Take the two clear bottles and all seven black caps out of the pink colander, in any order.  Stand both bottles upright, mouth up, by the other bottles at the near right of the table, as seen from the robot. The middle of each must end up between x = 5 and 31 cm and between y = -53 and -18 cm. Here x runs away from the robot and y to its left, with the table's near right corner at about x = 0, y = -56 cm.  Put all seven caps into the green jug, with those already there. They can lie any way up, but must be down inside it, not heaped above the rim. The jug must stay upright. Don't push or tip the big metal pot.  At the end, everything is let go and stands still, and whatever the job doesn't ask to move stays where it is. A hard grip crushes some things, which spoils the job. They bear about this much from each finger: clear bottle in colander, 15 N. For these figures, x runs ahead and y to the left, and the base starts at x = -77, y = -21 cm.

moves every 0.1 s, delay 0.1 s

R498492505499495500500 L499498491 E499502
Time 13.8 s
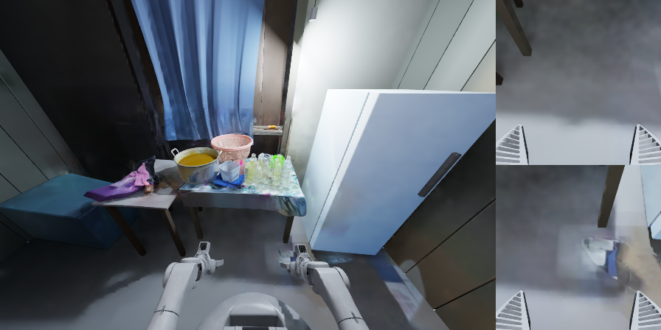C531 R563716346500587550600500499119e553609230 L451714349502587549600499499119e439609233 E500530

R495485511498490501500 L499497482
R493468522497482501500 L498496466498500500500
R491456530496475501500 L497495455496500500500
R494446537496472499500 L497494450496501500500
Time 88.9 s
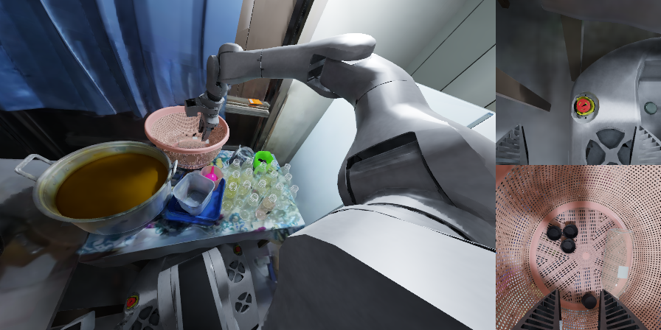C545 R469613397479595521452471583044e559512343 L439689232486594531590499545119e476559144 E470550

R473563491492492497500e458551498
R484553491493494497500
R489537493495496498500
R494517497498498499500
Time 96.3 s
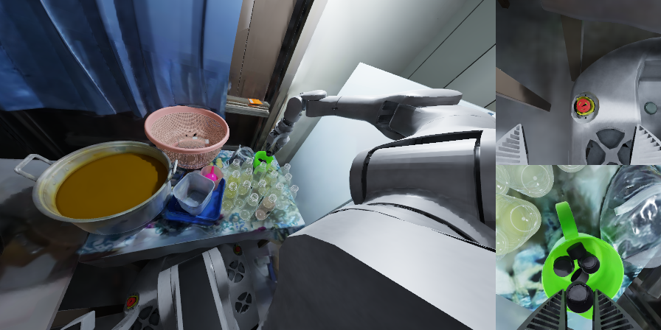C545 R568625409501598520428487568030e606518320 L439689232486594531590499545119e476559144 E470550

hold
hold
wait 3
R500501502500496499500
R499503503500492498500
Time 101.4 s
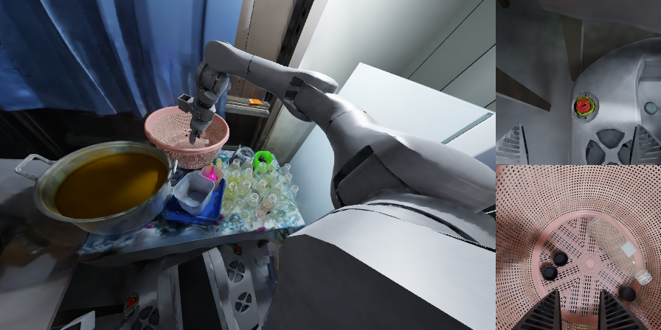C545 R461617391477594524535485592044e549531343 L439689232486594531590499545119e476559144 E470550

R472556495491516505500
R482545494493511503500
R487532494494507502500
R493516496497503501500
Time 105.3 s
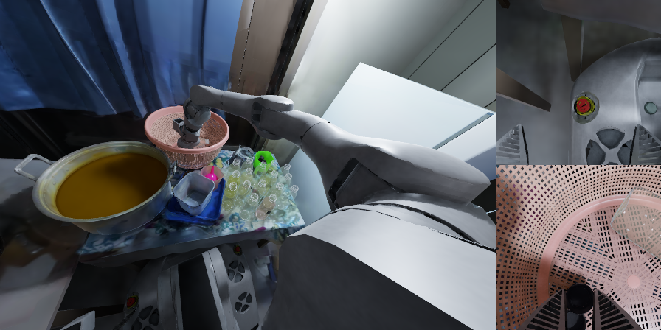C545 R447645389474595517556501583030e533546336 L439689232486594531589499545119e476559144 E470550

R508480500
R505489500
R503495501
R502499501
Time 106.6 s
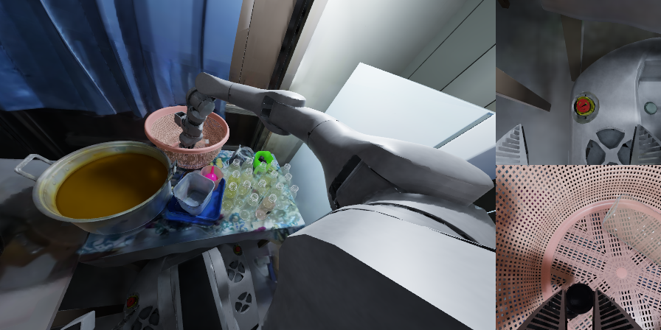C545 R451636389474595517556500583030e540542339 L439689232486594531589499545119e476559144 E470550

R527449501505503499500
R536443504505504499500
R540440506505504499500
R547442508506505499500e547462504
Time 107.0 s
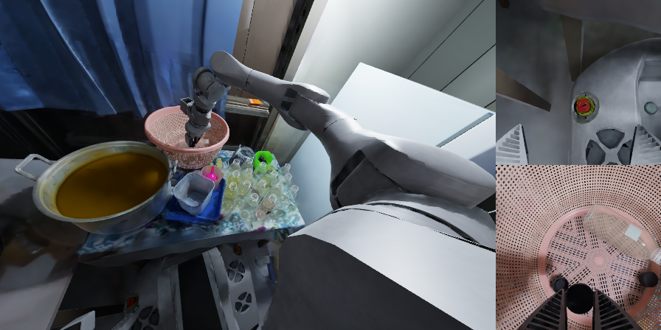C545 R462617388476594524560495580030e552535342 L439689232486594531589499545119e476559144 E470550

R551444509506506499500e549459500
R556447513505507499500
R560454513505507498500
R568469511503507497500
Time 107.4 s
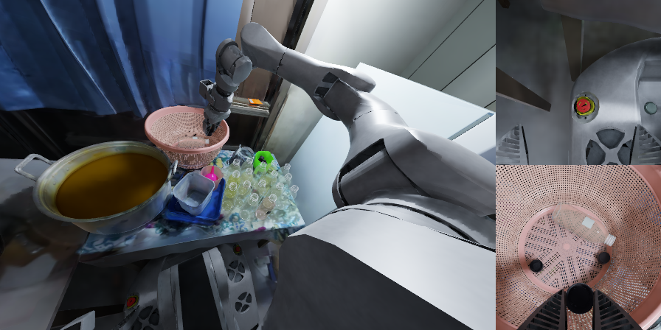C545 R483596391481593531566489575030e571522342 L439689232486594531589499545119e476559144 E470550

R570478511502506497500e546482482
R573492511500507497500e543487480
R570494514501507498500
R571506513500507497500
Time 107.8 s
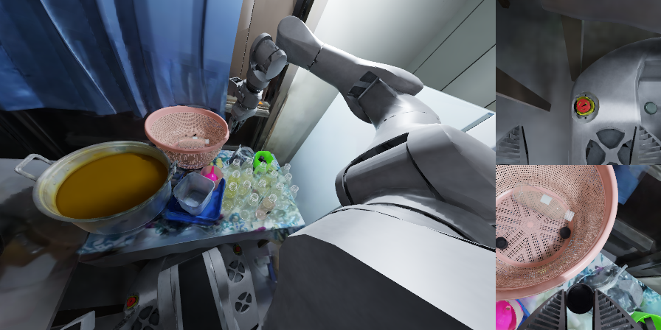C545 R511590395488593534571485568030e588517335 L439689232486594531589499545119e476559144 E470550

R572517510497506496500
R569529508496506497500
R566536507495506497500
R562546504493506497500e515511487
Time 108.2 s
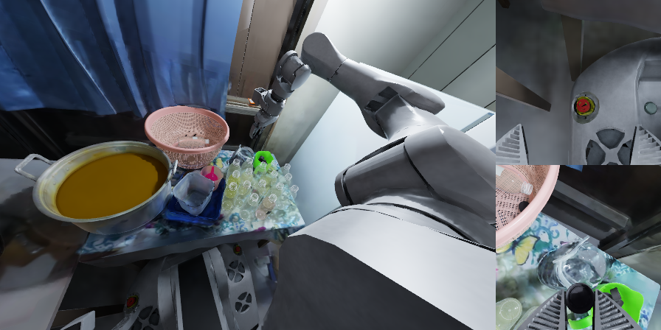C545 R538596400494594532576483563030e598521328 L439689232486594531589499545119e476559144 E470550

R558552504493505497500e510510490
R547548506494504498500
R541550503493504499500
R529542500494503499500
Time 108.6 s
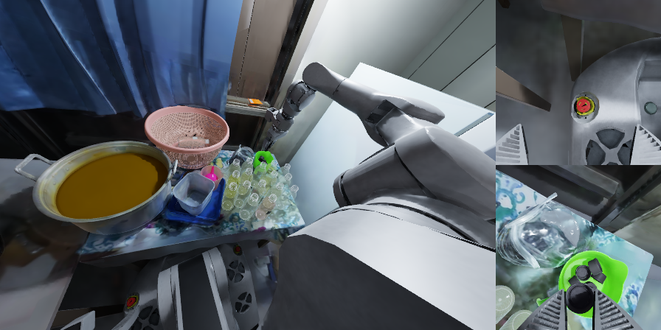C545 R560616403500597524579486559030e602526325 L439689232486594531589499545119e476559144 E470550

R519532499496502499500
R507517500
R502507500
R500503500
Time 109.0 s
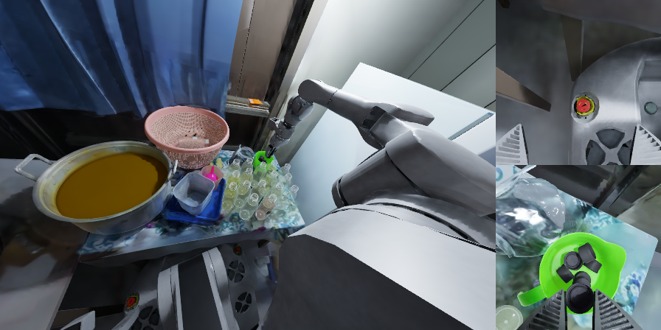C545 R567625403501598519581488558030e602528325 L439689232486594531589499545119e476559144 E470550

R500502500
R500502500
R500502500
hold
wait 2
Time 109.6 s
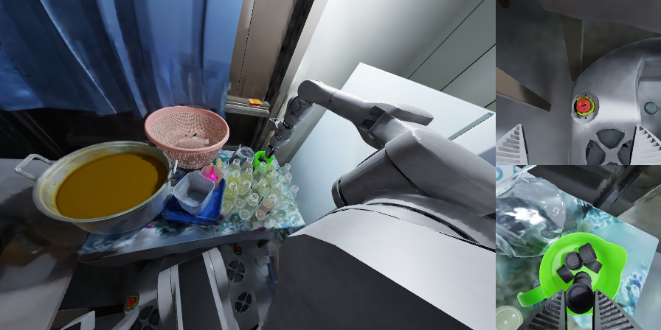C545 R567626403501598519581488558030e601529325 L439689232486594531589499545119e476559144 E470550

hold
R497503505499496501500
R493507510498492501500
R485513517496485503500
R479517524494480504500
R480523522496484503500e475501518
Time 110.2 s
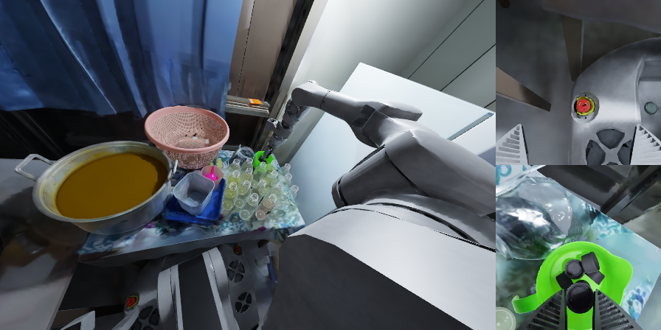C545 R565630407497599515572492569030e598529328 L439689232486594531589499545119e476559144 E470550

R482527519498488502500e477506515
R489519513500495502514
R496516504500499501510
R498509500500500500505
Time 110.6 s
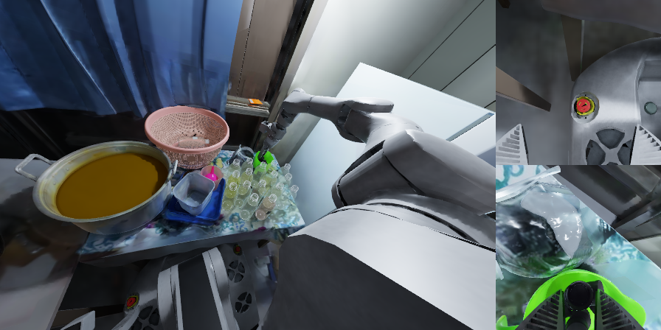C545 R560639413492599512563496578038e591531333 L439689232486594531589499545119e476559144 E470550

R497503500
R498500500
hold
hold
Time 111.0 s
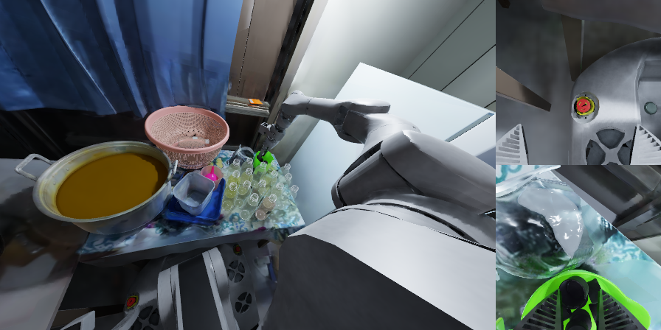C545 R560641413493599512562495578040e590532333 L439689232486594531589499545119e476559144 E470550

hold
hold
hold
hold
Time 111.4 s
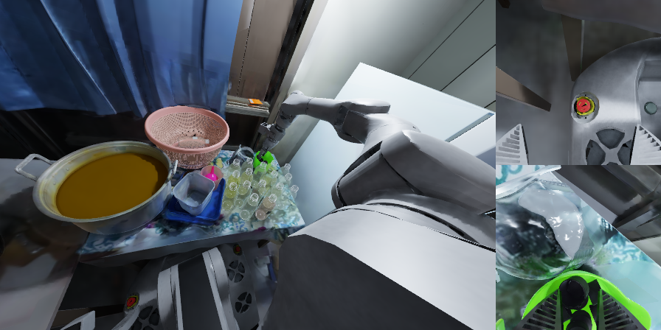C545 R559641413492599512562495578040e590532333 L439689232486594531589499545119e476559144 E470550

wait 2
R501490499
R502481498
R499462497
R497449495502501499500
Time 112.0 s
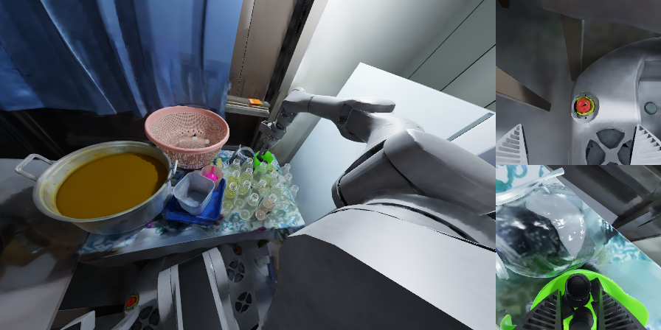C545 R559636412492599511563496578040e592530332 L439689232486594531589499545119e476559144 E470550

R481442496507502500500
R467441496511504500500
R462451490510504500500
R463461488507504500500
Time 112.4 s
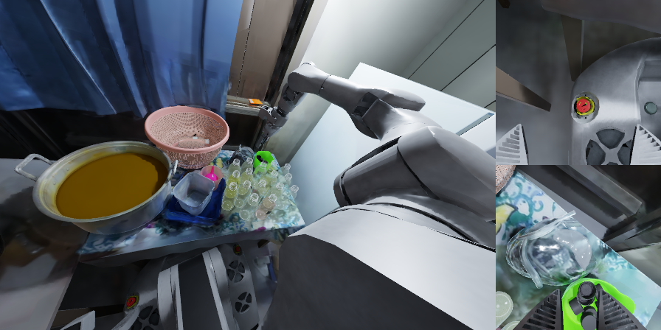C545 R549614410492597522566488574040e595523331 L439689232486594531589499545119e476559144 E470550

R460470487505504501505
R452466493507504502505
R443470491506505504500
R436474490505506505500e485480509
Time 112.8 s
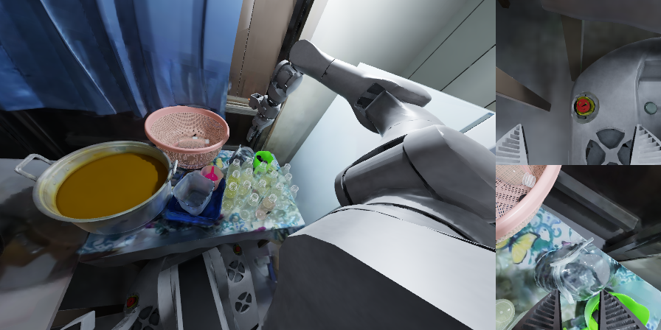C545 R531602404492595529571485569044e592519333 L439689232486594531589499545119e476559144 E470550

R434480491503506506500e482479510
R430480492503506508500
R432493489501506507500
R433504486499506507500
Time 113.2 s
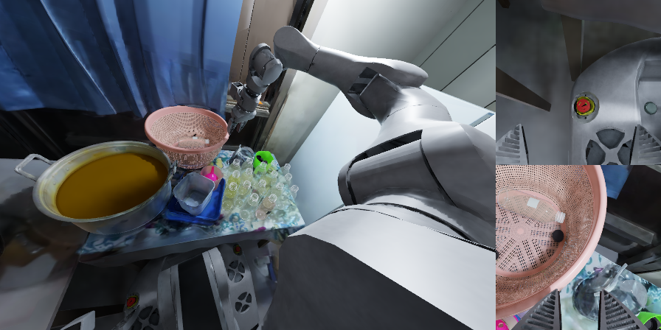C545 R505596398486594532578491561044e585514337 L439689232486594531589499545119e476559144 E470550

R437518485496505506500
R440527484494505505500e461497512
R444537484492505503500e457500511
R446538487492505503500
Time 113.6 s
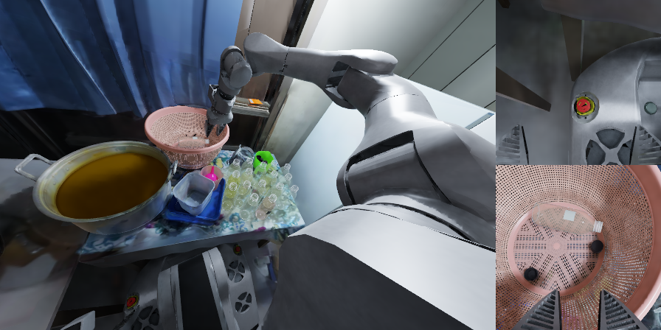C545 R480604392481595527584501555044e571514342 L439689232486594531589499545119e476559144 E470550

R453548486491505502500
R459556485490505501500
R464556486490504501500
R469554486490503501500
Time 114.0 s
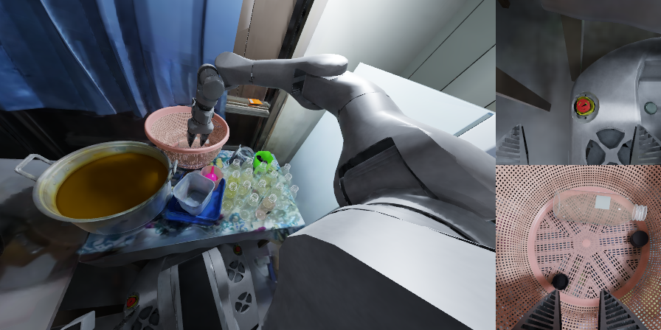C545 R462622387480597516587510548044e553522344 L439689232486594531589499545119e476559144 E470550

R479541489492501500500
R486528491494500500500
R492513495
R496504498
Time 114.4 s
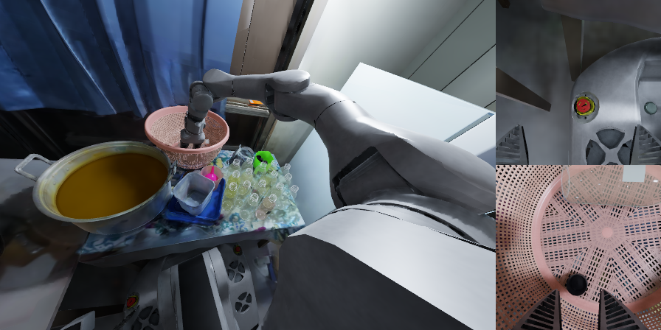C545 R455636384480598507588515545044e540531342 L439689232486594531589499545119e476559144 E470550

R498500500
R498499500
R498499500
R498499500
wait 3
